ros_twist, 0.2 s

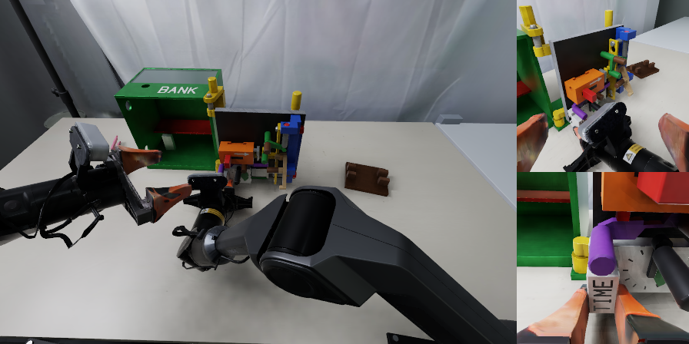R 402 77 30, 96 -7 -26, -7 -100 1, 22. L 278 146 195, 62 -73 -27, -76 -64 -2, 99. Camera -14 -12 481, 72 0 -70, 0 -100 0

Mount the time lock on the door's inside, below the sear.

right_twist: {linear: {x: 0.012, y: -0.001, z: 0.002}, angular: {x: 0.00, y: 0.00, z: 0.00}}
right_gripper: {position: 0.000}
left_twist: {linear: {x: 0.000, y: 0.000, z: 0.000}, angular: {x: 0.00, y: 0.00, z: 0.00}}
left_gripper: {position: 0.099}
